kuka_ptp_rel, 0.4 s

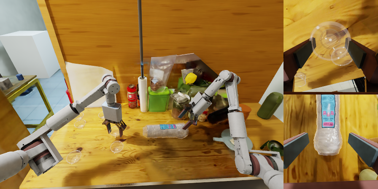R joints 152 -82 -88 -65 36 126 -77, 631 -231 89, 0 45 -89, 100 2 0, 77. L joints -142 -92 144 -86 -43 116 -42, 597 125 57, 0 0 -100, -36 -93 0, 61. Torso joints 429. Base. Camera 109 0 623, 83 -2 -55, -2 -100 0

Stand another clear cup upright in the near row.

R: GRIP(78.2)
L: PTP_REL {A1 -0.44, A2 -0.04, A3 -0.41, A4 0.80, A5 -0.19, A6 -0.19, A7 -0.38}
L: GRIP(59.4)
